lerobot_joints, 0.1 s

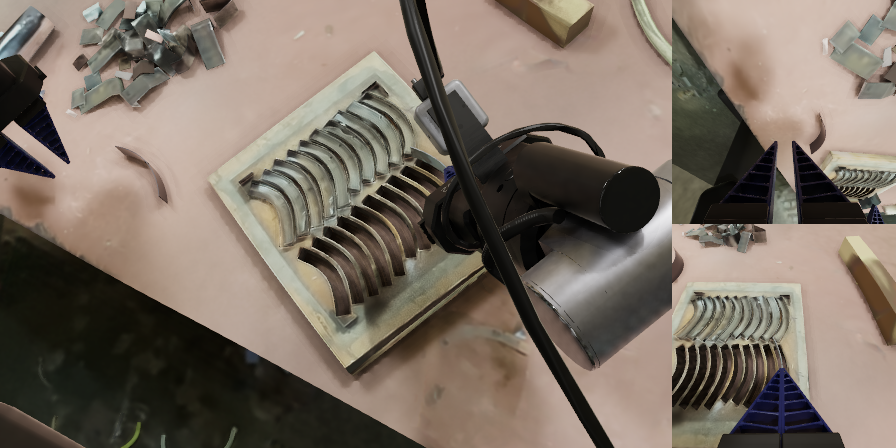R joints 73 -149 -82 -112 -102 27 -90, 441 -31 59, 34 62 -71, 88 -48 1, 2. L joints 60 117 64 -97 127 81 8, 306 356 69, -8 -23 -97, 94 -33 0, 20. Camera 203 -162 698, 22 31 -93, 41 -89 -20
{"right_j1.pos": 73.2, "right_j2.pos": -149.0, "right_j3.pos": -82.0, "right_j4.pos": -112.2, "right_j5.pos": -101.6, "right_j6.pos": 26.6, "right_j7.pos": -89.7, "right_grip.pos": 2, "left_j1.pos": 60.1, "left_j2.pos": 116.9, "left_j3.pos": 63.9, "left_j4.pos": -97.3, "left_j5.pos": 127.2, "left_j6.pos": 80.9, "left_j7.pos": 7.8, "left_grip.pos": 19}

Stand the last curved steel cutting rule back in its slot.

{"right_j1.pos": 73.2, "right_j2.pos": -149.0, "right_j3.pos": -81.9, "right_j4.pos": -112.2, "right_j5.pos": -101.5, "right_j6.pos": 26.4, "right_j7.pos": -89.7, "right_grip.pos": 0, "left_j1.pos": 60.3, "left_j2.pos": 117.6, "left_j3.pos": 63.9, "left_j4.pos": -97.2, "left_j5.pos": 127.4, "left_j6.pos": 80.6, "left_j7.pos": 7.5, "left_grip.pos": 19}
